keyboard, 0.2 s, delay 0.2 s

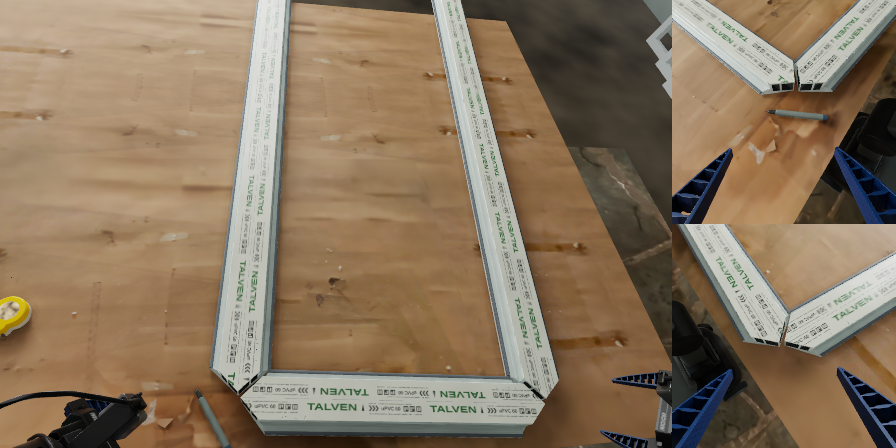R 635 789 167, -51 80 31, 51 -2 86, 101. L -178 789 109, 49 74 46, 68 0 -73, 100. Camera 941, 13 83 54, 99 -15 0

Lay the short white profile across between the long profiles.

R> d1
